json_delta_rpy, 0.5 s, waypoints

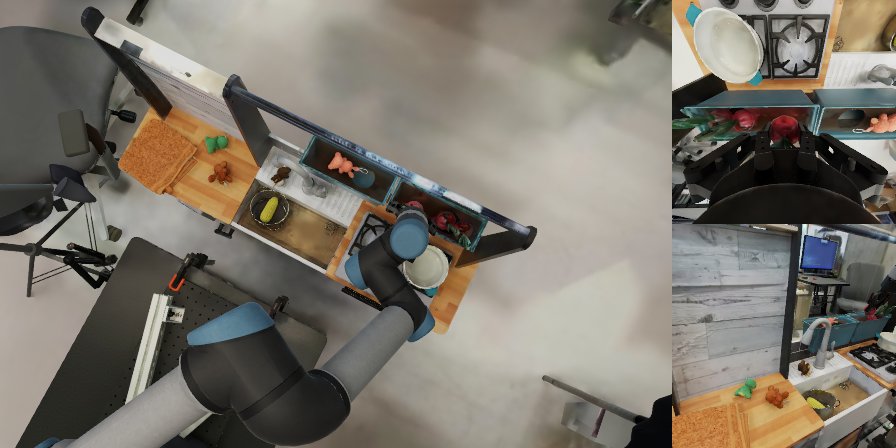R 843 -212 379, 37 1 -93, -1 100 0, 37. Camera 595 -127 1615, 10 6 -99, 48 -88 0

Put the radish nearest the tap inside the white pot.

{"arm": {"position": {"x": -28.7, "y": -6.3, "z": 27.2}, "rotation": {"roll": -0.1, "pitch": -0.3, "yaw": 0.0}, "grip": 0.01}}
